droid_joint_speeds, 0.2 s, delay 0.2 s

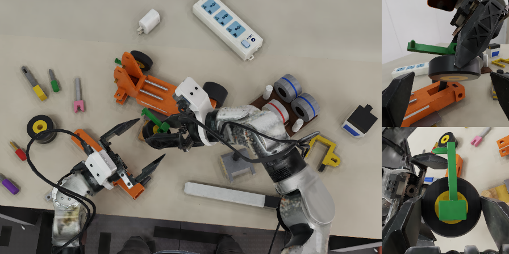R joints -75 -24 43 27 73 58 32, 303 90 141, -5 87 -49, 80 -26 -55, 56. L joints 2 17 14 -17 -18 1 -53, 287 108 138, 70 -71 11, -69 -70 -17, 77. Camera 60 -6 935, 32 5 -95, 15 -99 0

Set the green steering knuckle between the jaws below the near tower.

[0.00, 0.00, 0.00, 0.00, 0.00, 0.00, 0.00, 0.51, -0.08, -0.04, -0.07, 0.01, 0.07, 0.05, 0.07, 0.07]
